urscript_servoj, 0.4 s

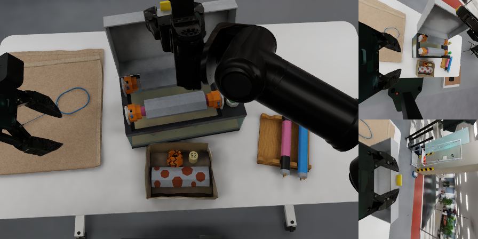R joints -68 -21 66 -91 -87 26 -60, 672 18 294, 89 14 -44, 15 -99 -1, 63. L joints -77 81 -75 -120 38 40 -61, 403 256 226, 6 -50 -87, -99 -16 2, 63. Camera 152 5 824, 41 0 -91, -2 -100 -1
servoj([-1.1829, -0.3712, 1.1571, -1.5833, -1.5124, 0.4475, -1.0411]) # right
rq_move(84) # right
servoj([-1.3511, 1.4184, -1.3169, -2.0913, 0.6583, 0.6913, -1.0568]) # left
rq_move(86) # left

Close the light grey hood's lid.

servoj([-1.1920, -0.3447, 1.1664, -1.5182, -1.4942, 0.4401, -1.0033]) # right
rq_move(98) # right
rq_move(82) # left
